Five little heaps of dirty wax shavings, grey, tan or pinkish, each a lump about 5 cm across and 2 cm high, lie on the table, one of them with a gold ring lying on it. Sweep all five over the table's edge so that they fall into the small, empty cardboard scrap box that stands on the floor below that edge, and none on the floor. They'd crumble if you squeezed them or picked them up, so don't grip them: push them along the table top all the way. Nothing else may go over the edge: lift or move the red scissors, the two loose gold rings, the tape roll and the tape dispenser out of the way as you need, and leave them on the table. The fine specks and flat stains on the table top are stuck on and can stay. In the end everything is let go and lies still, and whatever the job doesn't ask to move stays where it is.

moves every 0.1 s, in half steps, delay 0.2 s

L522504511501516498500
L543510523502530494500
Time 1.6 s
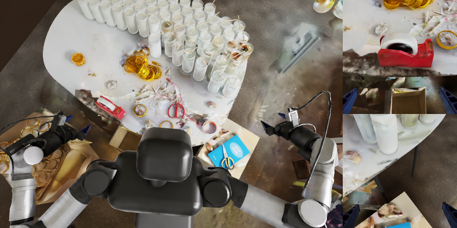C570 R624730331467560573592502539103e607675228 L390729325537557573589501455103e380689213

L572516539502550491500
L589520549502564488500e430554630
L597522555496570492500e433544663
L598522561494572495500
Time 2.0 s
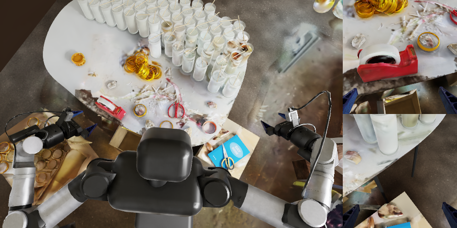C570 R624730331467560573592502539103e607675228 L402732330558555560573498432103e374692225

L599530560486566507500
L602538562483560520500e503494704
L601546554484532541500e518474659
L606560548484510557500e532466642
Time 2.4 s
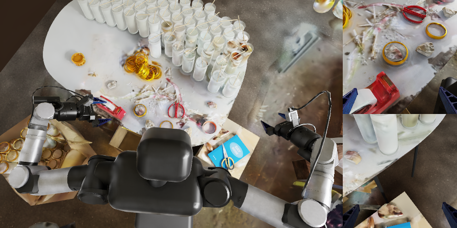C570 R624730331467560573592502539103e607675228 L424739343578560518528491404103e366697265

L598550530489492556500
L556528511497490534500
L554528504500486531500
L536526507498484527500
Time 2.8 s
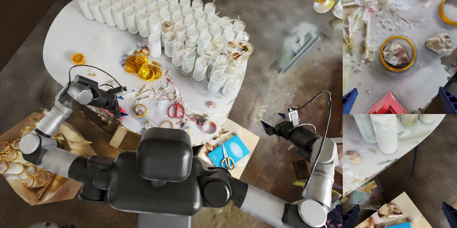C570 R624730331467560573592502539103e607675228 L441749350552585512534492406103e371694289

L545518499498492521500
L535524508498482527500
L530516502500492516500
L511502499
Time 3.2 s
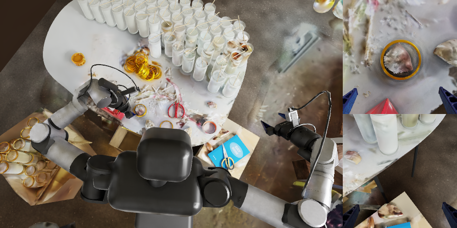C570 R624730331467560573592502539103e607675228 L448755352531594516549499413103e377695298

hold
hold
L502510501497482503500
L506522505495464506500
L515536504494448508500
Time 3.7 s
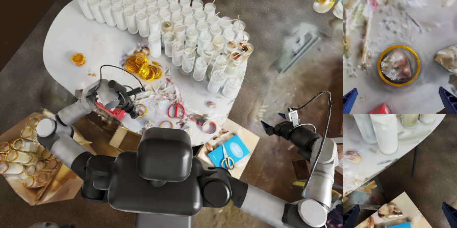C570 R624730331467560573592502539103e607675228 L449756352528594518554500416103e382698304

L516542506491436511500
L514554502491452508500
L510562503495470503500
L501556498496486502500
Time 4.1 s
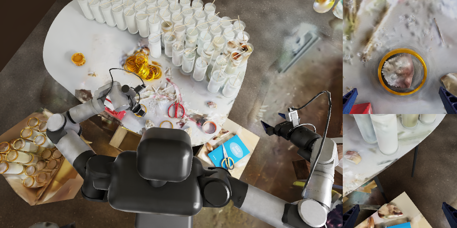C570 R624730331467560573592502539103e607675228 L452765354515597521582500443103e387702308

L503544497
L500524500500500500460
L501510498500500500460
L503502500500500500473
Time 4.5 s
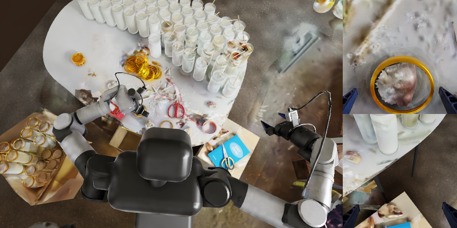C570 R624730331467560573592502539103e607675228 L452773354512597521586500449097e390706309

L503502500500500500487
L501502498500500500487
L501502498500500500487
L501476498
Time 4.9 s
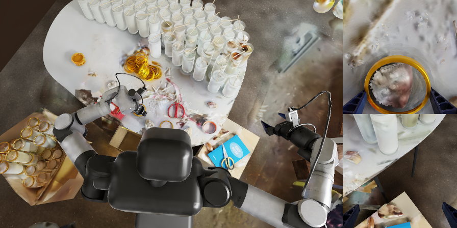C570 R624730331467560573592502539103e607675228 L452774354512597521586500449077e390706309

L501452498
L492450522
L486462538
L470480566
L462492588
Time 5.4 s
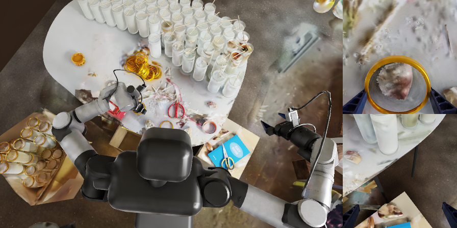C570 R624730331467560573592502539103e607675228 L451766356512597520585500448077e391704311

L463502594
L465506591
L475530560
L484550531
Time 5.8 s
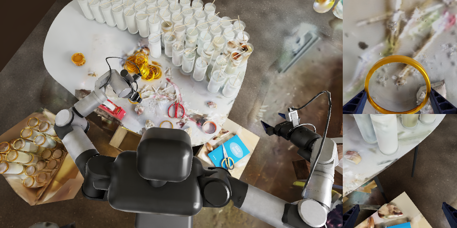C570 R624730331467560573592502539103e607675228 L444766375512597521585501447077e394703313

L494552508
L496542502
L500524500498500499522
L500510500498500499522
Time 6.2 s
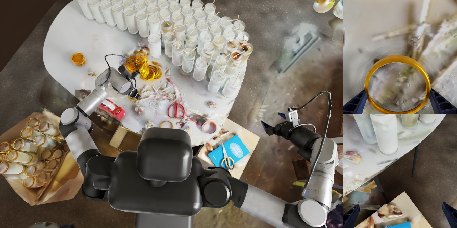C570 R624730331467560573592502539103e607675228 L442775379512597521586500449077e397705314

L500502500500500500516
hold
hold
hold
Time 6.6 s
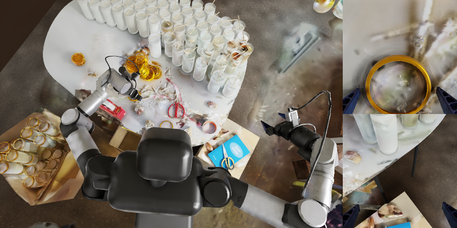C570 R624730331467560573592502539103e607675228 L442776379512597521586500449097e397706314

hold
L498474499500496500500
L495446496501492498500
L475416487507466498500
L458408470510440498500
L450410460511430499500
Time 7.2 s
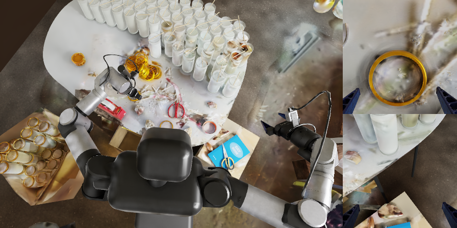C570 R624730331467560573592502539103e607675228 L440767377510597523592500461097e394702313

L448414459511428499500
L447426461512428502500
L447436461512428502500
L448448459510428503500
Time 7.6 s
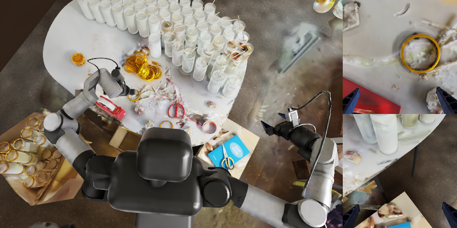C570 R624730331467560573592502539103e607675228 L429750369495595532599500516097e385695308

L447456461510426506500e488454493
L448468462509426508500e494454498
L444478461508428509500
L457490467505444507500
